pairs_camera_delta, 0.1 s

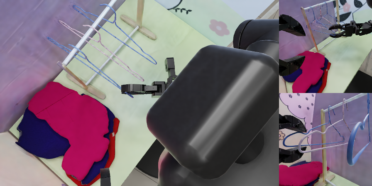R -59 -13 767, -100 -1 -8, -8 13 99, 46. L -107 257 618, -20 -65 73, -11 76 65, 62. Camera 1012, 0 -19 -98

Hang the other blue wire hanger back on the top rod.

R: position x=-1 y=+2 z=+1 rotation rx=-0.2 ry=-0.1 rz=-0.2 grip=-46 | L: position x=+0 y=+0 z=+0 rotation rx=+0.0 ry=-0.1 rz=+0.0 grip=+1
